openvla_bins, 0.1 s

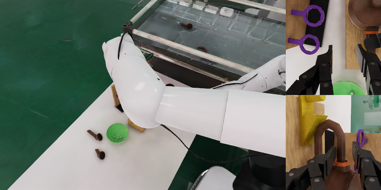R 7 61 966, -87 18 46, -42 -73 -53, 23. L -42 4 923, 6 30 95, 85 48 -21, 31. Camera 928, 0 -61 -79

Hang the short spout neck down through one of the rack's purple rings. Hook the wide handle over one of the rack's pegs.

131 128 127 128 126 129 64 124 134 127 128 130 134 138
